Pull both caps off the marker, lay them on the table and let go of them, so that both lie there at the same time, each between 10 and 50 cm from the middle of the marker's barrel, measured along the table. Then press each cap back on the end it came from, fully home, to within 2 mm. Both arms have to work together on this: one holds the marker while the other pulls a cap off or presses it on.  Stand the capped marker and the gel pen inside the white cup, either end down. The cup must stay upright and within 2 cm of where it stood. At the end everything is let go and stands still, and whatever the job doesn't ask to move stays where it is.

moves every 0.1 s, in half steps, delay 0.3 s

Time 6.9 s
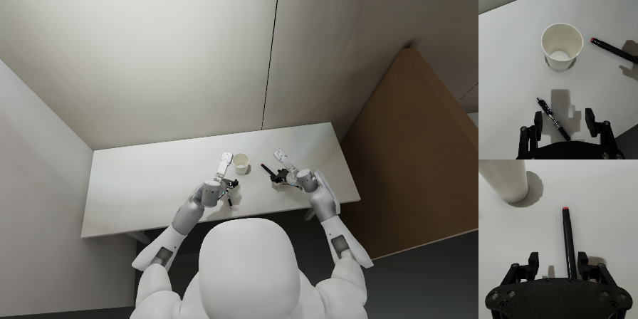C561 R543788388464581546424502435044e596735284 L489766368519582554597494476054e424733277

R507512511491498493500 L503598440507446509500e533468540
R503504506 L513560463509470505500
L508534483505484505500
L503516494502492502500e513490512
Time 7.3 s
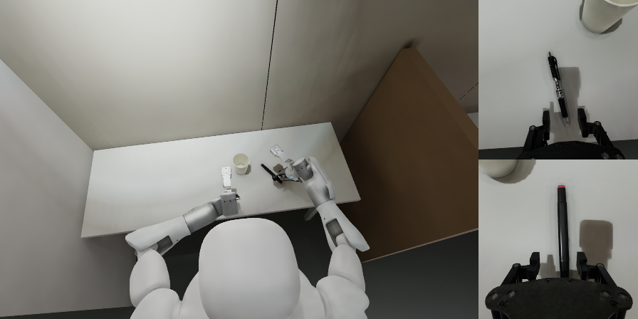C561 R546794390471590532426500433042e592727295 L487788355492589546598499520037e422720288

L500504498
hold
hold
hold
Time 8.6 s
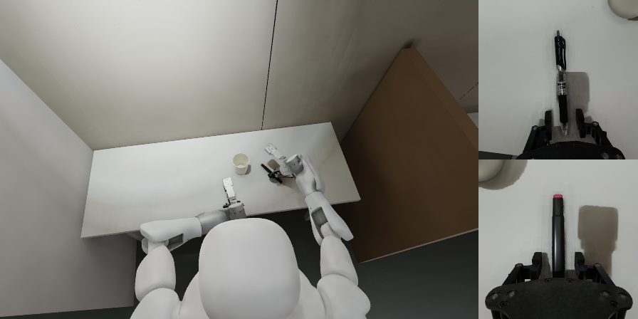C561 R541805398471591530428500431033e578723303 L488805354484587547594500533027e430719293

R502502502500500500475 L502504498500500500480e505484511
R500500500502500500485 L502502498500500500489e503484512
R498498500502500500486 L500500500500502500491
R502500500500500500486 L500500498500502500491
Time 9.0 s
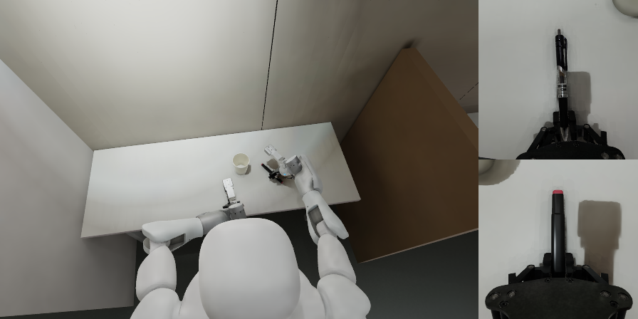C561 R541808398471591530427499431015e575722304 L488807355483587547594500533011e431719293

L500502498500500500491
hold
R496500500
hold
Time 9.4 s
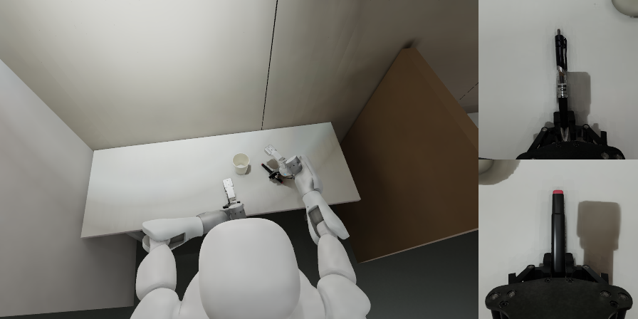C561 R542808398471591530427500431015e575722304 L488807355484586548595500533010e432718294

hold
hold
R500490500 L498492500
R500480500 L498482500500502500491
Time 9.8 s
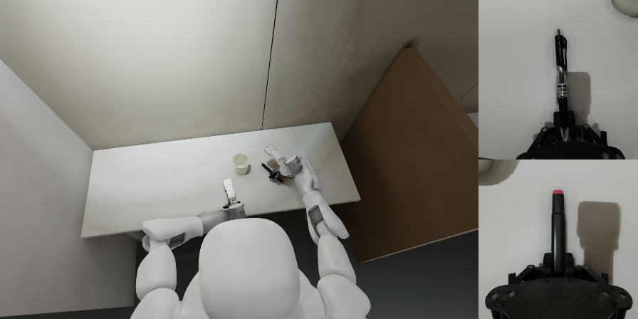C561 R541807399471591530428500431015e575722304 L488807355484586548594500533010e432718294

R500468498500504504490 L486470500505514509491
R501462494501508510490 L474464501508526515491
R499462488500514518490 L455468503513542524491e456446511
R500468482499518526490 L440470509516554530491e447436508
R497480477498522532490 L429468518520564537491
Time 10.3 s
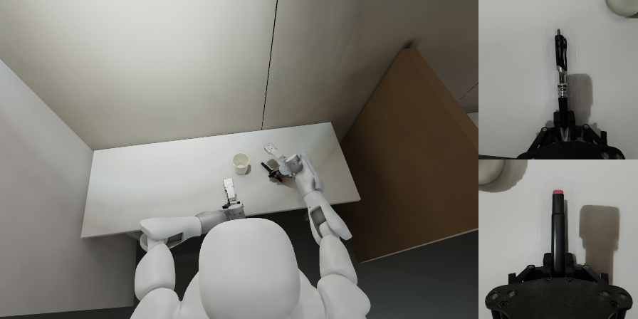C561 R540803398469590531427498432015e578723303 L486804354484585550596503526010e429715295

R499490474498524536490 L424468525521566539491
R498496469497526538490 L423466535521566539491
R500496470499528538490 L424462543519566539491
R498496469497526540490 L429450556519566539491
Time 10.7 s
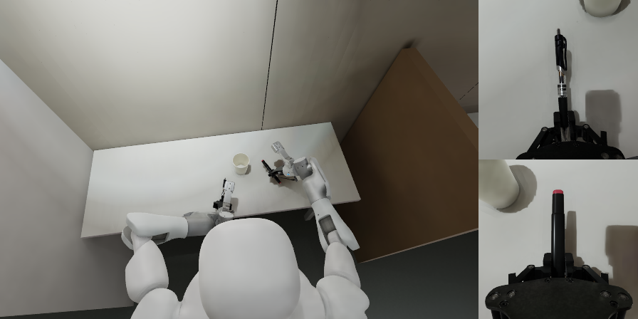C561 R538796395456583535420482442015e585730295 L476798356490575566596524488010e419703296

R496498469497526540490 L432444564521566539491e442446467
R493496471497526538490 L440436575523564539491e446456463
R492496469497526538490 L442436580521560539491
R493494471497526538490 L459422588521564539491
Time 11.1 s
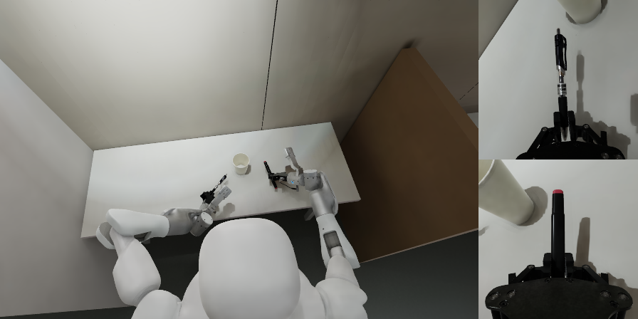C561 R537794389442569544419459457015e588740283 L464790365509564577569551449010e409689293

R494496469497526540490 L466416595523564539491e489458491
R494496469497526540490 L484416595527560544491e498478498
R496496469497528540490 L495420592527554544491
R495494471497528538490 L522424583530552548491
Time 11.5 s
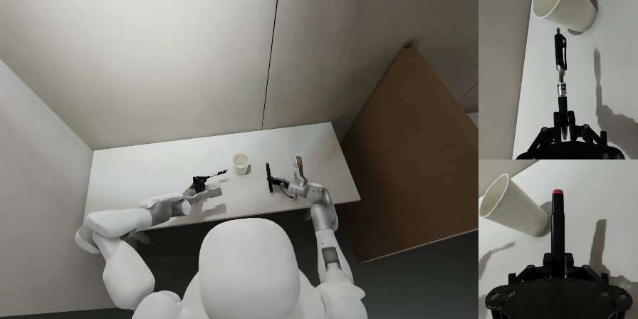C561 R535792384434552554427437472015e584748270 L456778380530558576522573435010e404679290

R494496469497526538490 L531428578534550552491e537484527
R493496471497526540490e467514440 L549436564534550554491e536490522
R493496471497526540490e469510442 L555436561534546550491
R496498469496524536490 L573440549534548552491
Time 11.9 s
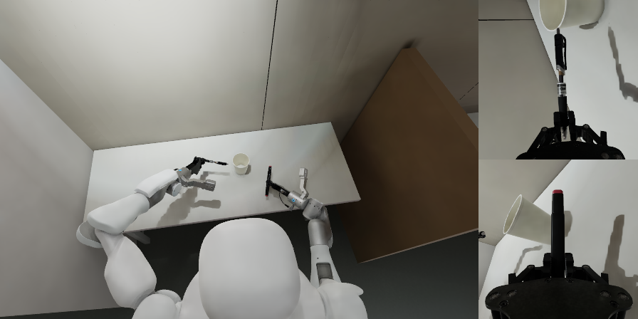C561 R533790379433534566444419485015e576753257 L457764396541556572470583452010e409674293

R494496469497526538490 L573442545536548555491
R493494471497526540490 L580448534536548555491e546490520
R492496469497526540490e474498448 L583454526534548554491e540496515
R495494473498522534490e491496457 L582464518529540544491
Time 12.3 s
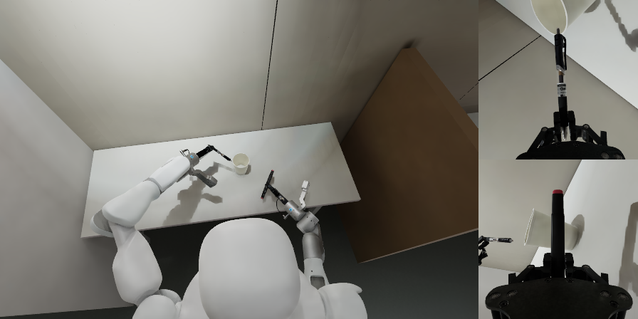C561 R532788374439517578467406494015e569755246 L469753407544556570429570489010e418670298

R489502473497516526490 L577474509525538539491
R494498483498512520490 L552480504519526528491e521500507
R495498489500508514490e510498485 L532486504514516520491e500510502
R502498496501504506490e523500493 L516492500505506507491
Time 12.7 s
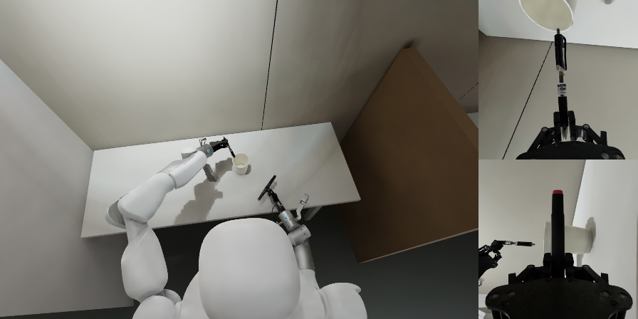C561 R531787369451503587492400499015e563755237 L484747411546557568411537528010e428668302

R497504494 L506498499
R500504498
hold
hold
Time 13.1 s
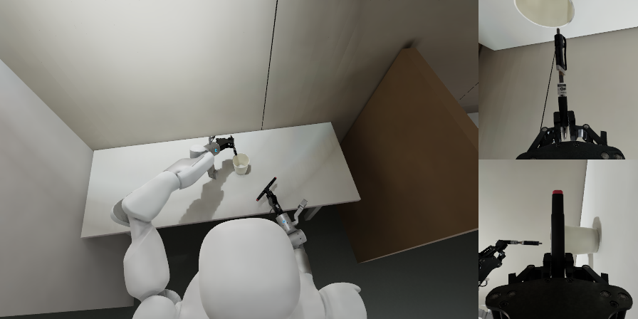C561 R530786367456499590500400499015e562755234 L490745412545557568411523539010e430668303

hold
hold
hold
hold
hold
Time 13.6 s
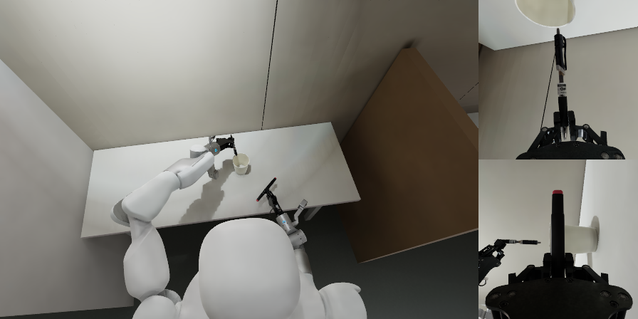C561 R530786367455500590500400500015e563755234 L490744412545557568411524539010e430669303

hold
L502516500
L504532498
L509570493
L511596491e497584506
L510614487e498598504
L510608487497498496491
L507584491
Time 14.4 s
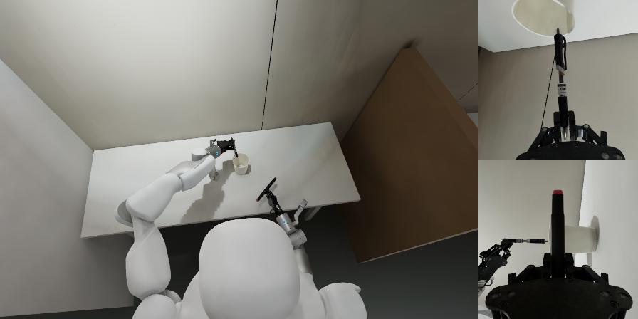C561 R530786367455500589500400500015e563755234 L491752412545557569411523540010e431674304

L509564491
L504538497
L504524497e498528496
L502510498500500500519e495520495
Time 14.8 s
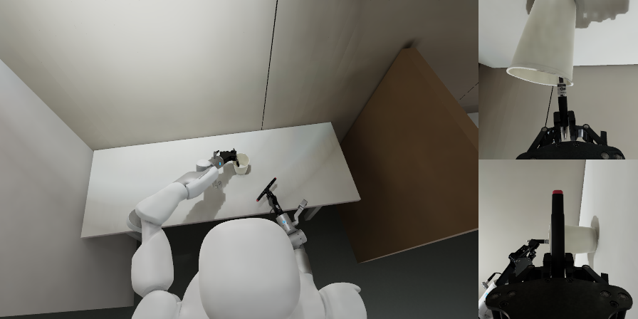C561 R530786367455500589500400500015e563755234 L492771410546557568411524539010e433689304

L498504500500498498519
L498500502500500498516
hold
hold
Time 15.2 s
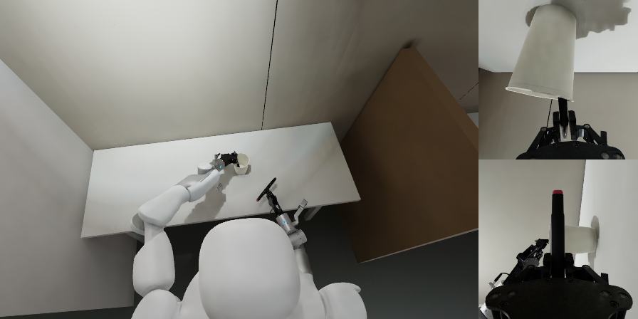C561 R530786367455500589500400500015e563755234 L493775409546557568411524540018e433694304

hold
hold
hold
hold
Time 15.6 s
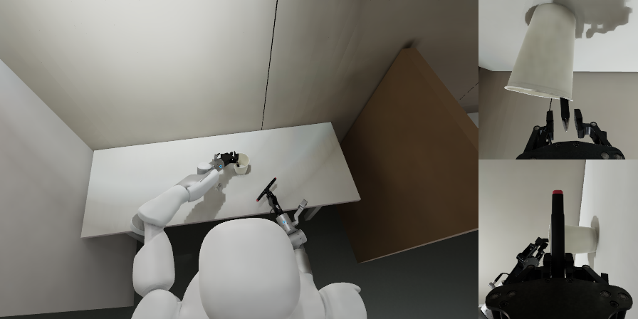C561 R530786367455500589500400500015e563755234 L493775409546557568412524540028e433694304

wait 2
L497492494
L492484487
L481466472500498498500
Re538500501 L475452461498496496500
Re546500502 L476454453490486483500
R497506496 L480460451485476472500
